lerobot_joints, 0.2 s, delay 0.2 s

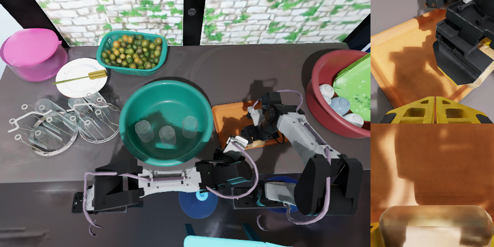R joints -2 82 49 -55 -1 -13, 229 -313 58, 4 3 -100, 20 -98 -2, 75. L joints -83 120 83 -3 -42 -33, 178 -207 118, 74 -48 -48, -52 -85 5, 0. Camera -24 -17 823, 39 -1 -92, -3 -100 0
{"right_j1.pos": -2.0, "right_j2.pos": 81.5, "right_j3.pos": 48.8, "right_j4.pos": -55.1, "right_j5.pos": -1.3, "right_j6.pos": -13.3, "right_grip.pos": 79, "left_j1.pos": -82.9, "left_j2.pos": 120.4, "left_j3.pos": 83.1, "left_j4.pos": -3.0, "left_j5.pos": -41.8, "left_j6.pos": -33.1, "left_grip.pos": 0}

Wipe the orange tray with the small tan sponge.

{"right_j1.pos": 10.9, "right_j2.pos": 85.9, "right_j3.pos": 52.2, "right_j4.pos": -53.4, "right_j5.pos": 0.3, "right_j6.pos": 2.9, "right_grip.pos": 36, "left_j1.pos": -82.6, "left_j2.pos": 130.8, "left_j3.pos": 83.8, "left_j4.pos": 9.5, "left_j5.pos": -43.0, "left_j6.pos": -27.5, "left_grip.pos": 0}
